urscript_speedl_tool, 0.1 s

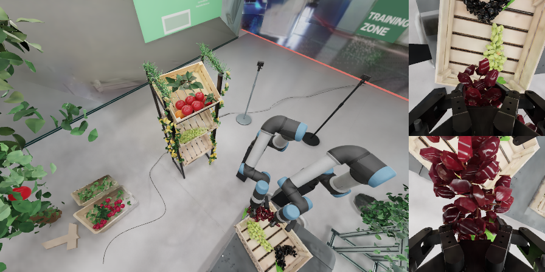R 346 1213 224, -8 94 -34, -23 -35 -91, 61. L 503 1230 174, 0 100 0, -76 0 -65, 46. Camera 1559, 0 79 61, 100 0 0

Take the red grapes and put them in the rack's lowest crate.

speedl(in_tool([0.000, 0.000, 0.000, 0.00, 0.00, 0.00]), a=5) # right
rq_move(191) # right
speedl(in_tool([0.000, 0.000, 0.000, 0.00, 0.00, 0.00]), a=5) # left
rq_move(214) # left
